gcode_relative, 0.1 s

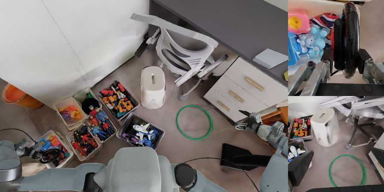R 303 -572 674, 71 40 -58, 48 -87 -1, 101. L 141 704 335, -8 -30 -95, -72 -64 26, 33. Camera 59 -25 1531, 41 -2 -91, -4 -100 0

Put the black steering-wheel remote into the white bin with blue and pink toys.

T2 G91 G1 X-0.1 Y-0.4 Z-0.6 A0.0 B0.0 C0.0 S0.0
